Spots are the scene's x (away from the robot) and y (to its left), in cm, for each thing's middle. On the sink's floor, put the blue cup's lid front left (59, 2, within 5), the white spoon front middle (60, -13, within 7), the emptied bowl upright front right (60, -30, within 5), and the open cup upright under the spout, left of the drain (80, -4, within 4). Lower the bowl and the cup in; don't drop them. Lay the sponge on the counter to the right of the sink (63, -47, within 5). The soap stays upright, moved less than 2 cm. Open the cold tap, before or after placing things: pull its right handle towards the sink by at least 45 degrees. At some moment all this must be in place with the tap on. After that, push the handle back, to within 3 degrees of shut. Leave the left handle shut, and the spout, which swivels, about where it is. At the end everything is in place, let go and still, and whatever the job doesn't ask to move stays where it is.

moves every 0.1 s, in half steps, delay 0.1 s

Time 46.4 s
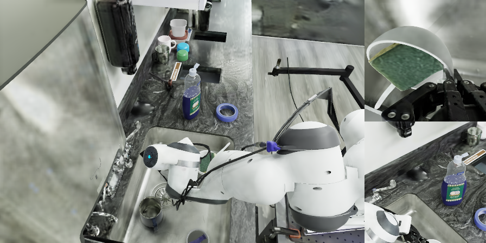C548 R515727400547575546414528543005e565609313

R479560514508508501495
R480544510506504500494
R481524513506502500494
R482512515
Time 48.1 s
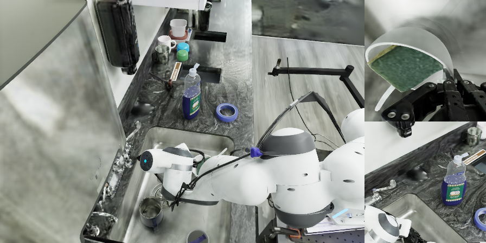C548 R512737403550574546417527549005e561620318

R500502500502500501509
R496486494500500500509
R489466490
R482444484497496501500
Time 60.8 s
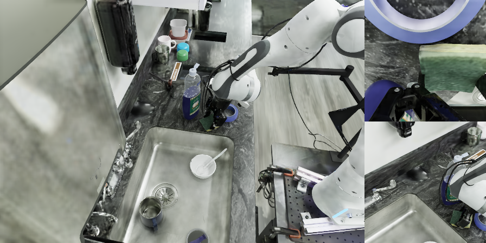C548 R529708436466594490531501405076e607565385

R503500499501500498512
hold
hold
hold
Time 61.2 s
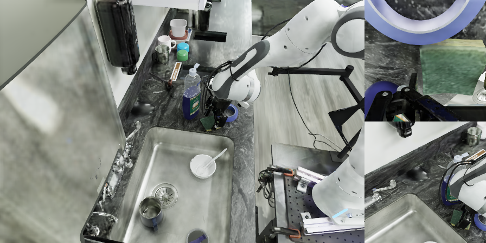C548 R529709435466594490531501405088e607565385

hold
R502496501
R504496501
R504496501
R502496501
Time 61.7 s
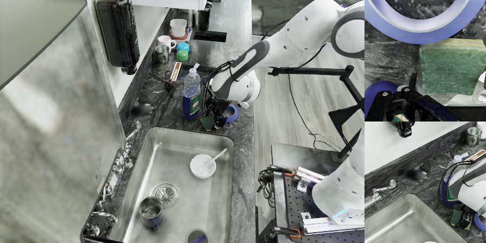C548 R530709435467594491531502405088e606565385

R504480501
R506464500
R509444497
R516430490
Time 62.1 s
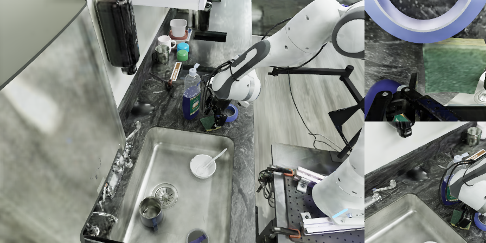C548 R529707437467594492530503405088e607564384

R522440463502496488500
R530456438505492477500
R536488396511488459460
R535514364515484446460
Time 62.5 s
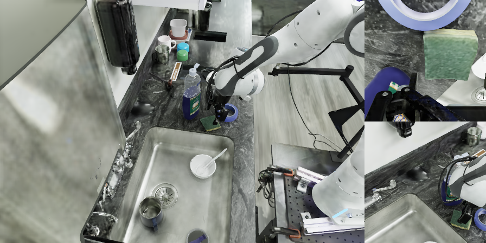C548 R531700435473596494533504406087e608560377

R537540352520482437460
R537554352523480434460
R536560381523484440467
R533560410521486448476
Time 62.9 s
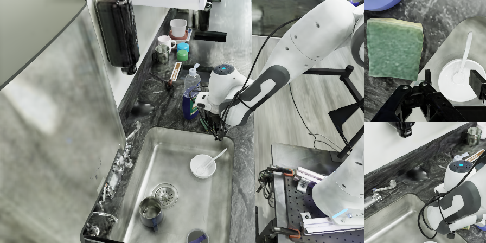C548 R534705413504600504544502410051e603558367

R527558450514492464486
R521556481508496475495
R515548505505500485500
R512540514501500490500
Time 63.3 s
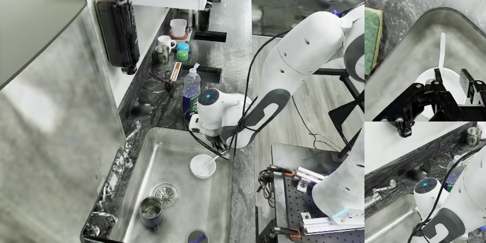C548 R537712402520597513549502413031e596560362

R506528513501500492500
R502518507
R501512504
R501510503
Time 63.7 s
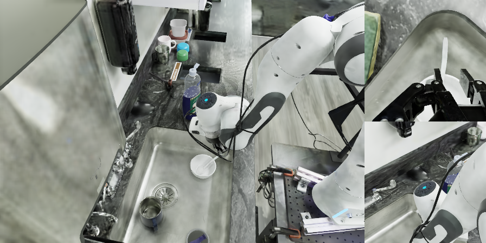C548 R538715404522597514549501413031e593563363

R502510501
R502510501
R502508501
R502506501
hold
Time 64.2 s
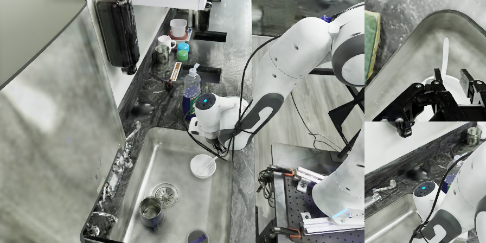C548 R538716404523596514549501413031e593563364

hold
hold
hold
hold
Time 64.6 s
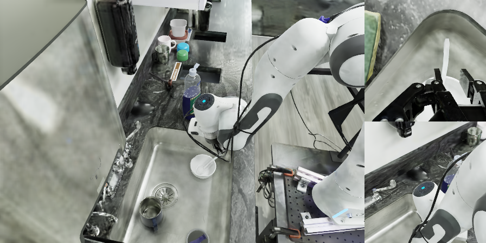C548 R538717404524596514549500413031e592564364

hold
R503512497
R506528496
R509552499
R510574501
R505578504
R504574508
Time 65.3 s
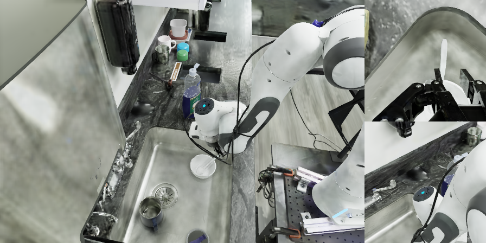C548 R540722403526596513549499413031e589566365

R498558512
R496542513501502504500
R494524513500502506500
R493512510502502507500
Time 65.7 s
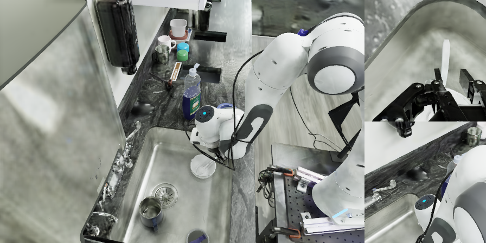C548 R541730403526596513549498413031e584571367

R493506508502502507500
R495504509
R496504507
R498504508
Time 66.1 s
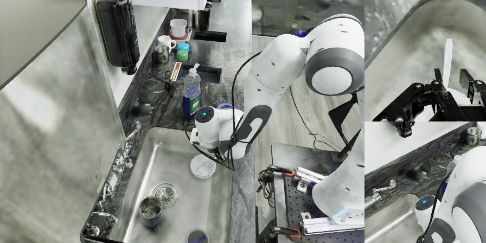C548 R541731403525596513549499413031e583572367

R498504506
R501504503
hold
R503500497
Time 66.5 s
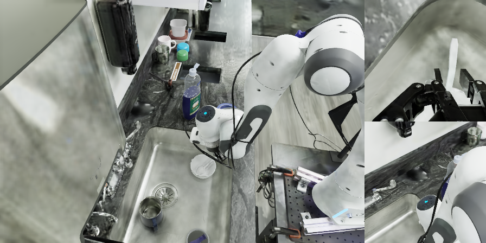C548 R540732405524596513548500412031e583572367

R503498497
R503498497
R503498499
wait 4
R500496500500500500468
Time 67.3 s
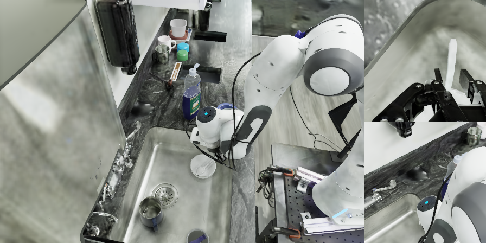C548 R540732404523596513548500412031e583572368

R500496500500500500468
R500496500500500500472
R500496500500500500481
R500496500500500500490
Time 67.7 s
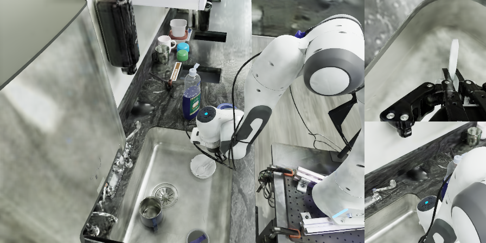C548 R540732404523596513548500412009e583572368

R500496500500500500491
R501496498500500500491
hold
hold
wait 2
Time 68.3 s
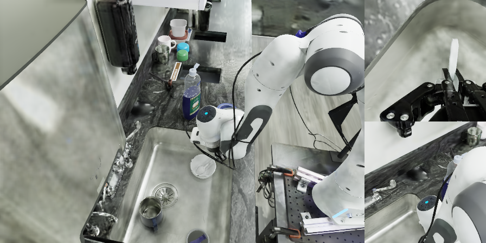C548 R540732404523596513548501412009e584572367

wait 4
R500484500
R500466500
R500434500
R503408499
R497408484496494501491
R491418468492488504491
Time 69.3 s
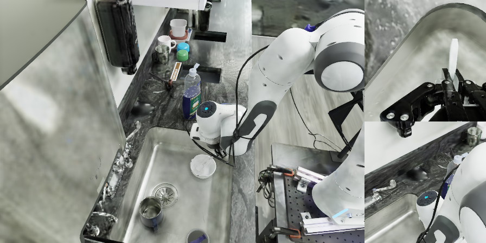C548 R539724405523596514548502412009e588568366

R477454434486476512491
R464486409479466519491
R445522379472454527491
R430546364466446533491
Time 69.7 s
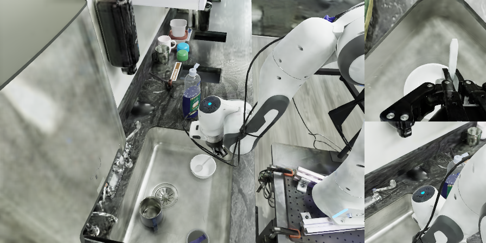C548 R534716394513598511561501421009e594562363

R424564358462442534491
R422576359458440533491
R423584374459444529491
R422590389460450525491
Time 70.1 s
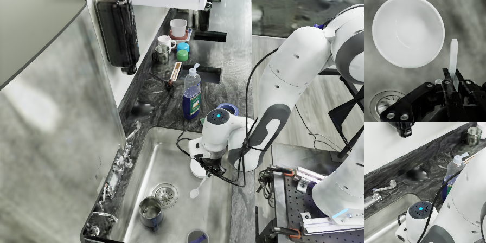C548 R525724371497600495582500443009e591566368

R433594422469464519491
R439596447476476515491
R450592473484488512491
R459586485489494509491
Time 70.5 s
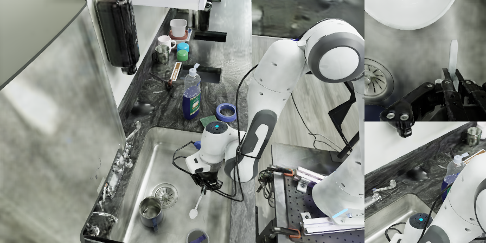C548 R520734362493598483590499456009e585575376

R464570495492498506491
R470558503496498505491
R471540505
R473528504
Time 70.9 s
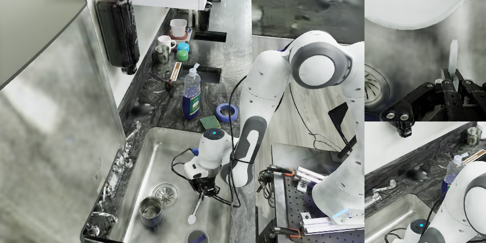C548 R519742360492598480590498457009e581582380

R476518503
R478516503
R480514504
R480514504
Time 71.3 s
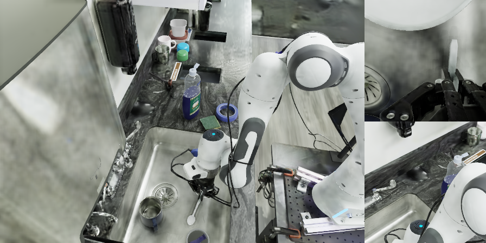C548 R518743360492598480590499457009e579584380

R484514503
R489512501
R494510500
R496504499
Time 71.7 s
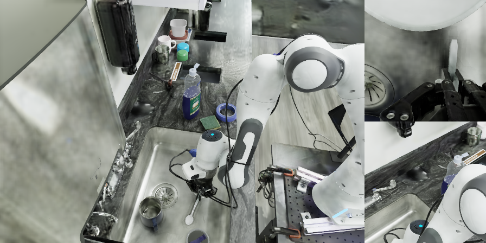C548 R516745360490597480591500458009e579586381

hold
hold
R502496501
R502496501
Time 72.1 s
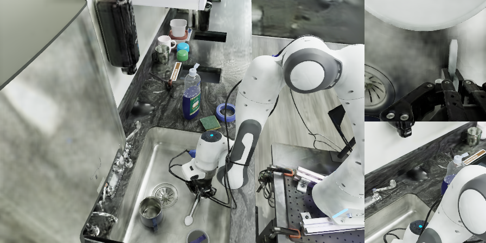C548 R515745360490597479591500458009e578587381

R504496501
R502496501
R504496501
R504496501
R502496501
R504496501500500500517
R504496501500500500517
R504496501500500500516
R504496501500500500507
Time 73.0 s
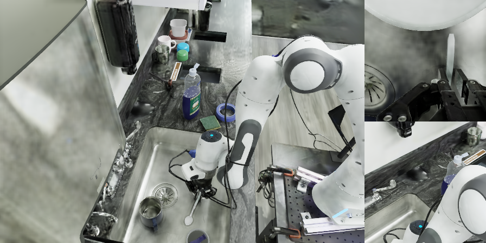C548 R515745360490597479591500458022e578587381

R504496501
R504496501
R504496499
R504498499
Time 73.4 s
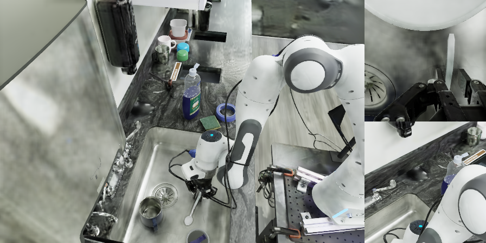C548 R515745360490597480591500458025e578586381

hold
hold
hold
R499482502
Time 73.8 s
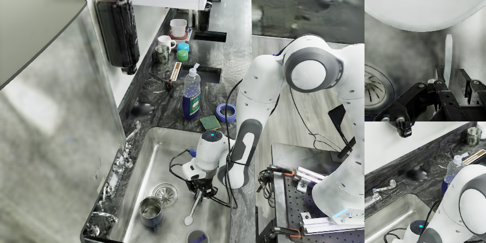C548 R516745361490597480591500458025e579586381

R499464502
R498440508
R497424510500502500500
R478406531500508500518
R457394547501512503518
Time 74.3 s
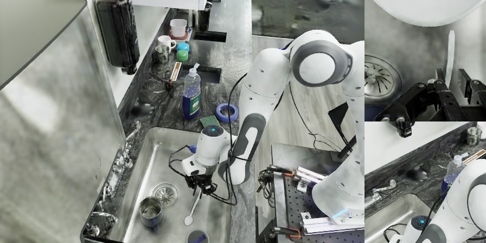C548 R514736363488597480590503457028e584580381

R432384566503518505515
R415380580504522508506
R400382588504526508500
R392384587504528508500
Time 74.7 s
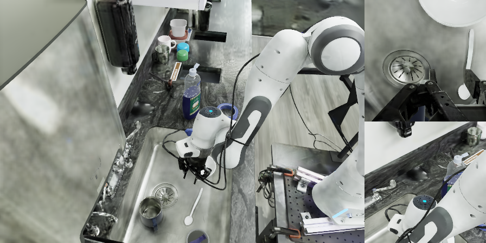C548 R505721373482597484586508451043e590573380

R386388587504528508500
R382390586503528509500
R379394587503530509500
R380396592503530509500
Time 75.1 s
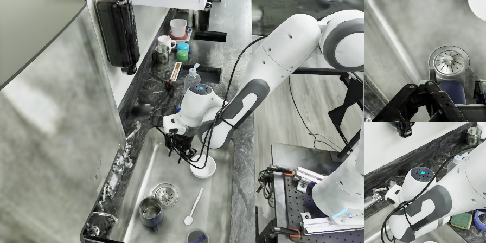C548 R489703388473596491579517441043e593568378

R379400593504530508500
R376402592504530508500
R379412587504528508500
R381424583502528507500
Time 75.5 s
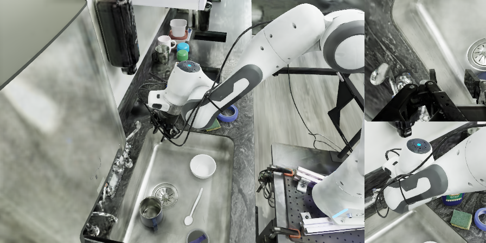C548 R473686403466594500569524432043e593568376

R392456572503524505500
R399484564501520503500
R418530545500514500500
R433564531500510500500
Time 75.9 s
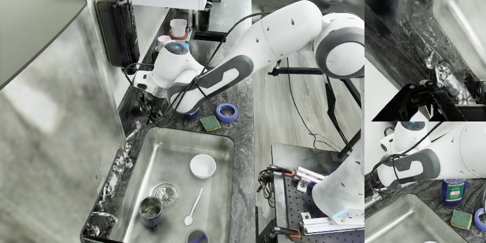C548 R459674414462592506559529425043e588572376

R449586521499508497500
R457592516
R460576514
R463560511
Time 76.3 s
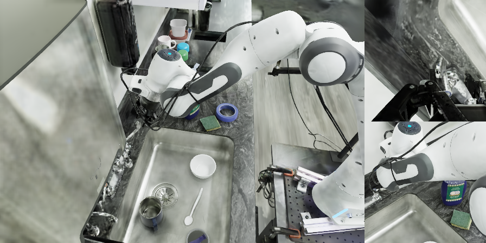C548 R457683415463593506559528424043e583577377

R467540510
R472526510
R476520509
R479518508
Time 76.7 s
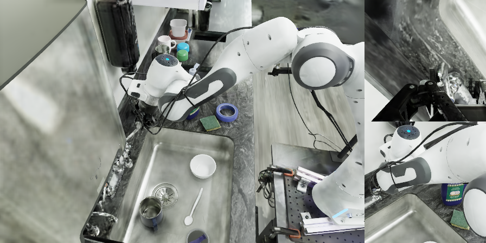C548 R455687416463593505558528424043e581581379

R480518508
R482520505
R486516504
R492508504
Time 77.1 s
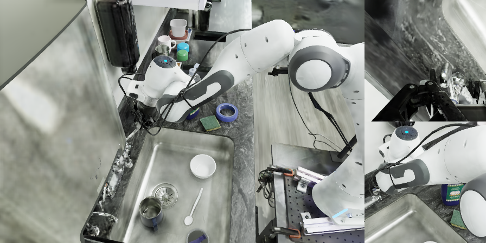C548 R453688416463593507557528423043e580583379

R497502503
R501496503
R503494499
R505496497
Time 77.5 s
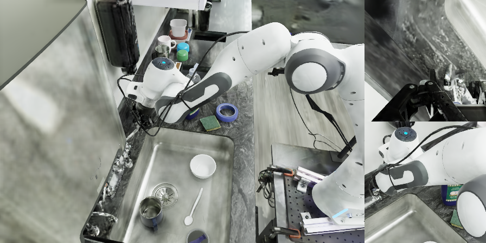C548 R452689417463593507557528423043e579584379

R505496497
R505498497
R505498497
R505498497
R505498497
R505498497
R505498497500498500460
R505498497500498500460
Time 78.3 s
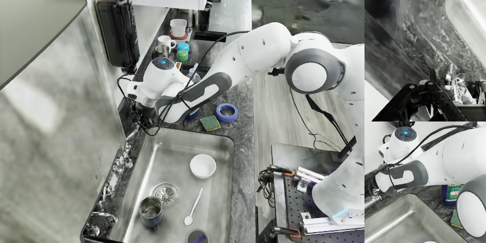C548 R451689417463593507557529423042e579584379

R505498497500498500460
R505498497500498500469
R505498497500498500479
R505498497500498500481
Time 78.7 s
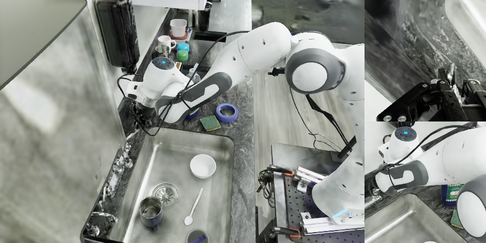C548 R452689417463593507557528423019e579584379

R503498499500500500481
R502498501500500500481
hold
hold
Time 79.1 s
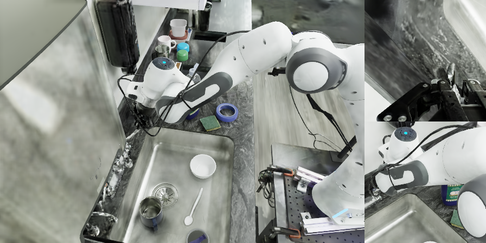C548 R452689416463593507557528423018e579583379

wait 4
R511498491495514503490
R522498478489528503490
R532498460482546505490
R538498447477560505490
R535498438475568507490
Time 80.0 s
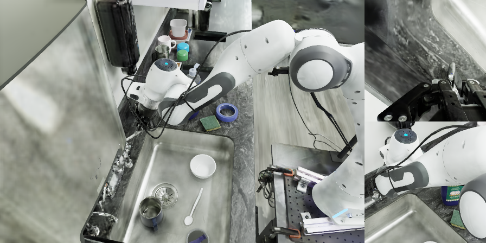C548 R455689413463593506547525415016e580581377

R531500430473570506490
R522500425473570506485
R515500421473568506486
R506500428477560505487
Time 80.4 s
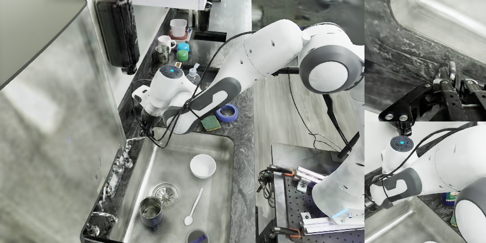C548 R458689404463593507516514402013e581576371

R502500435480550504490
R501500452487532502490
R500500466491518501490
R502500473494508500490
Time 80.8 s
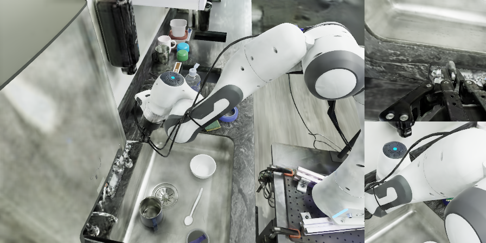C548 R459689398462592508493506400011e581574365

R503500478496506499490
R503500478
R503500478
R503500478
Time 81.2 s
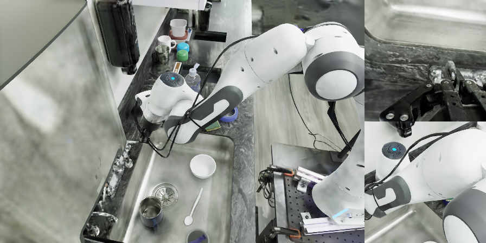C548 R458689398462592508490505401011e580574365

R502500480
R504500482
R504500482
R504500482
